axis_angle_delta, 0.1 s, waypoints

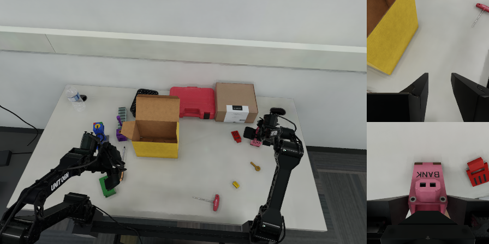R 502 -420 77, 48 -9 -87, 21 98 1, 52. L 198 229 237, 29 -57 -77, -89 -45 0, 24. Camera -138 -41 1136, 55 3 -84, 9 -100 2

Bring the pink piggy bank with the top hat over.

right position: -0.5 2.9 2.9; rotation: -0.24 -0.91 0.34 0.7; gripper: 1.0
left position: 0.1 0.1 0.0; rotation: 0.05 0.30 0.95 0.4; gripper: 2.5
